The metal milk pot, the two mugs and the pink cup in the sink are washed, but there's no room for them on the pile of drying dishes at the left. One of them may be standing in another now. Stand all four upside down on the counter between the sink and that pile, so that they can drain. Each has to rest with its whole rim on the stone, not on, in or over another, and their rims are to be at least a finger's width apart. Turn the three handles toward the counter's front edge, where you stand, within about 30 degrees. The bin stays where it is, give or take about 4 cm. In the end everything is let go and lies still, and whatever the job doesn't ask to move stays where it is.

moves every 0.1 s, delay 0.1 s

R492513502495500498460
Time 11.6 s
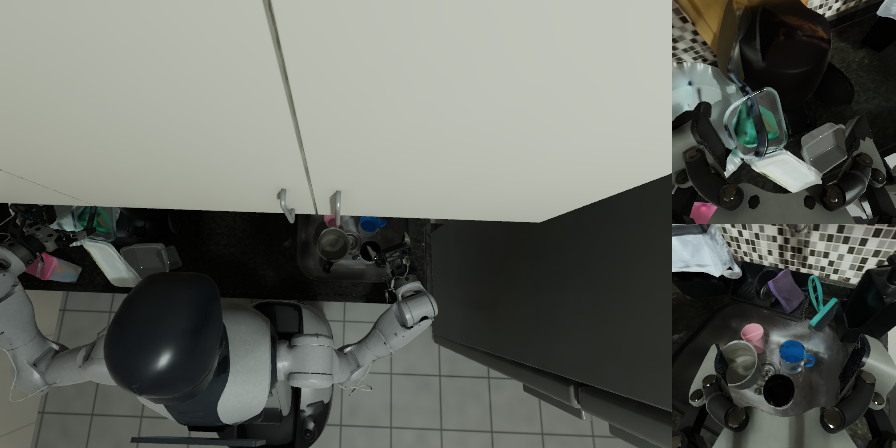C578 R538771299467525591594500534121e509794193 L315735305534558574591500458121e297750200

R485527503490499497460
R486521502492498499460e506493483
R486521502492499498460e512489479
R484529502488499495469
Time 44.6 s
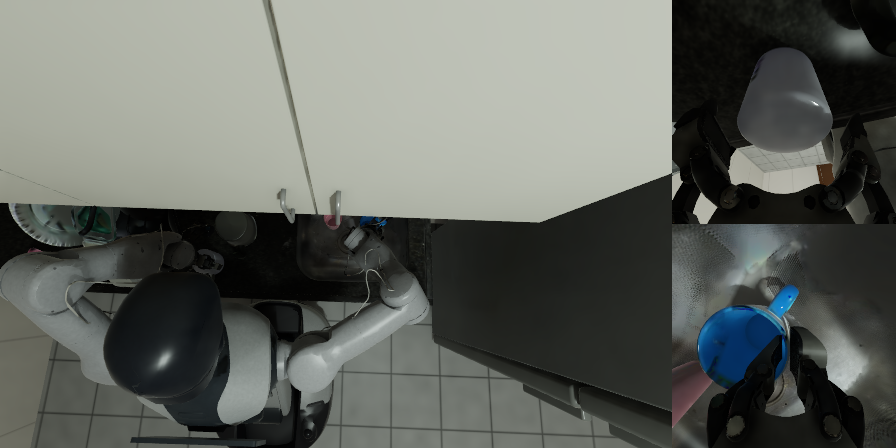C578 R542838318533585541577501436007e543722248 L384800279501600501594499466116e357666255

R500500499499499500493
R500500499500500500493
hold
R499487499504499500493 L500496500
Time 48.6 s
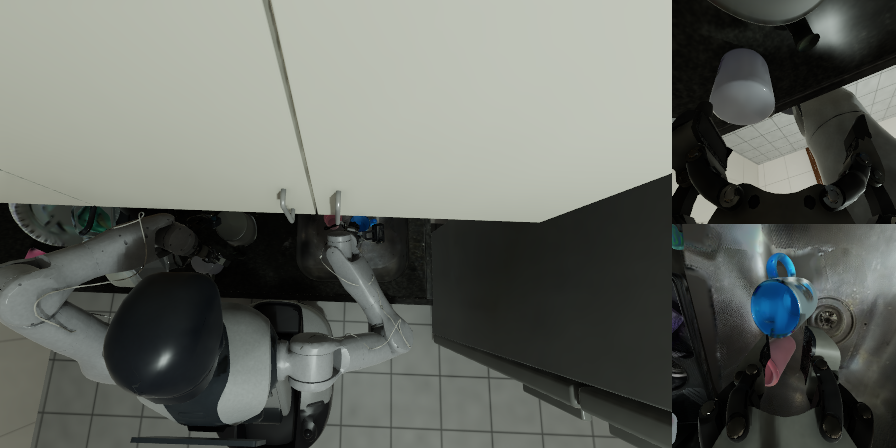C578 R520822312529587539504539408033e541770219 L397783280516598487591480464119e349663250

R499501506492513510500
R497502505492513510500
R501501505492512509500
R505501505493512508500
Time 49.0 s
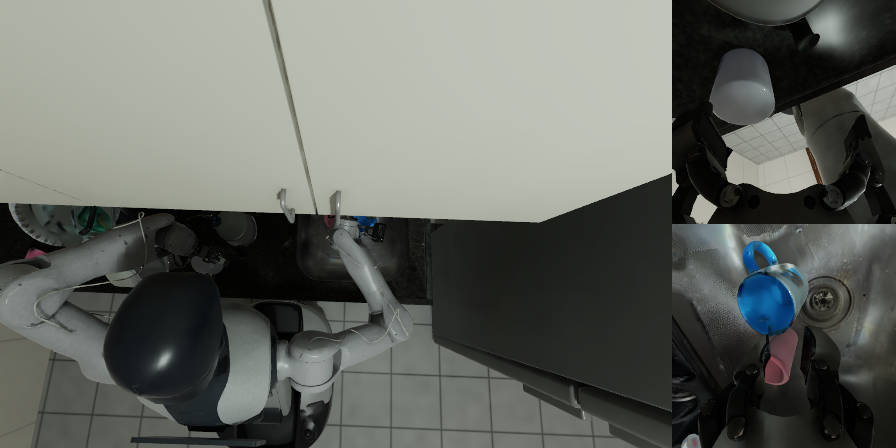C578 R518824313520595523482526405033e541767228 L397783280516598487591480464119e349663250

R504502504493513508500
R502503503492513508500e503482518
R503503503492512508500e502484517
R505500503496507504500
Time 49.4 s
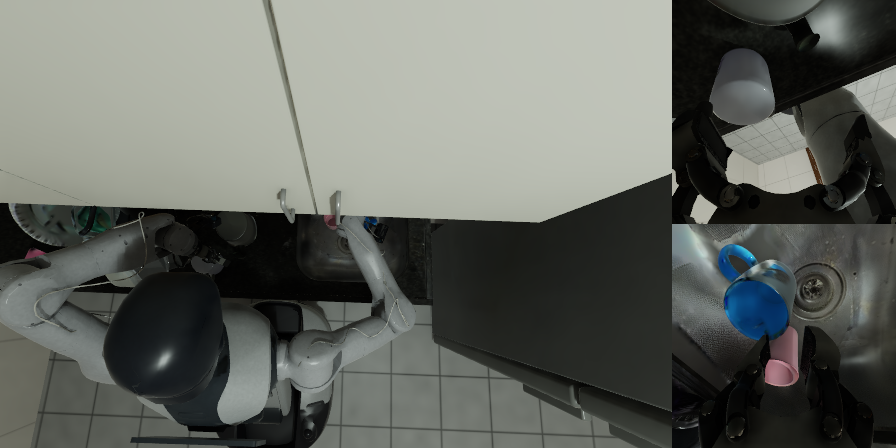C578 R517826313510599508463512408033e542761235 L397783280516598487591480464119e349663250

R504502502496507504500
R500505500495508506500
R500504501496507505500e501489509
R499501501498503502500e503489506
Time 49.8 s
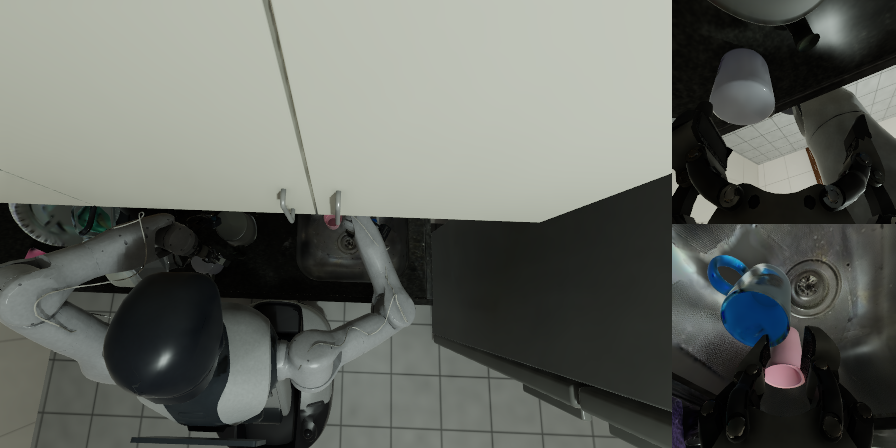C578 R518827314503600501453502412033e542759238 L397783280516598487591480464119e349663250

R504498502
R503498501
hold
hold
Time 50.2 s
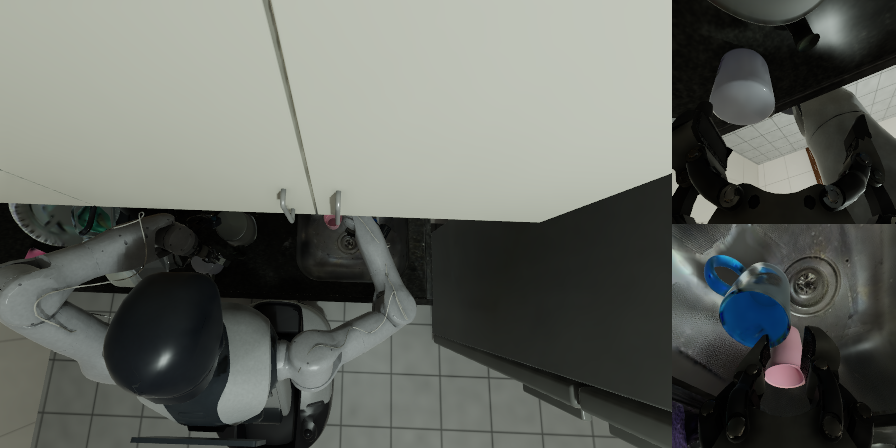C578 R518827314502600500452501413033e542757240 L397783280516598487591480464119e349663250

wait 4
R500510499
R500520498499500500500
R499526496
R498524496498499500500e498498505
R498519497e500494505
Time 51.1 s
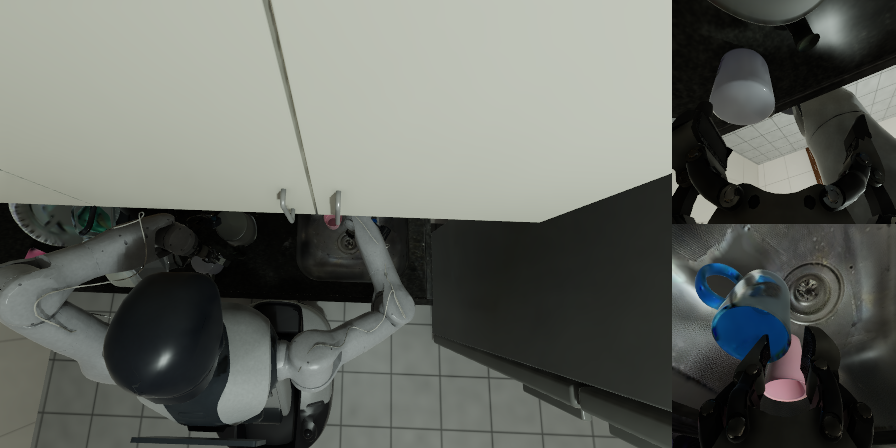C578 R518834313502600499452501413033e541758240 L397783280516598487591480464119e349663250

R502514500
R502508501
R499506500
R498504500500500500466
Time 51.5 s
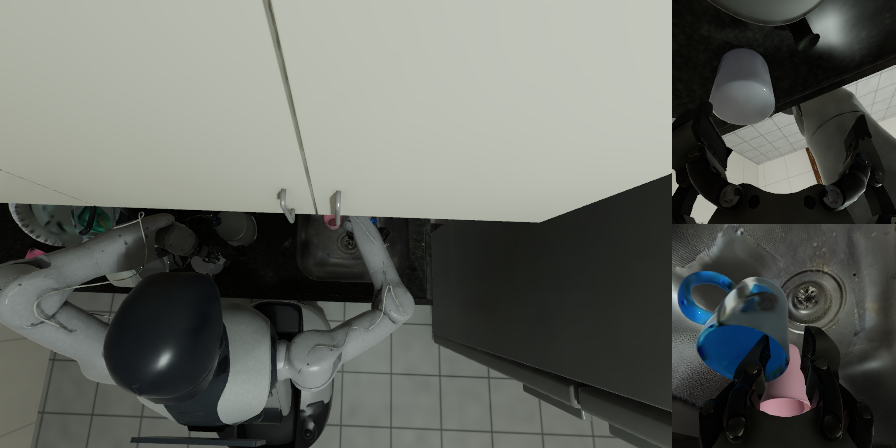C578 R519839313503600498452500412033e541757241 L397783280516598487591480464119e349663250

R498503500500500500466e501495502
R498502500500500500478e501495502
R500500500500500500494
R500500500500500500494
